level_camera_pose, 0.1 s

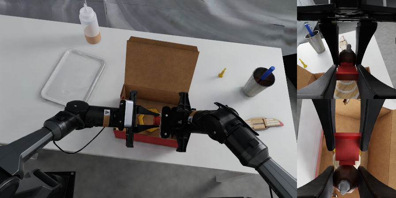R 93 649 221, -39 87 30, 4 -31 95, 29. L 48 638 221, 97 25 3, -5 32 -95, 27. Camera 851, 4 91 41, 100 -5 0
R523662305461587530504469595029 L512659305597525503495532405027

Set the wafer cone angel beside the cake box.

R523662305462588529505471595000 L512660305597524503495532405016
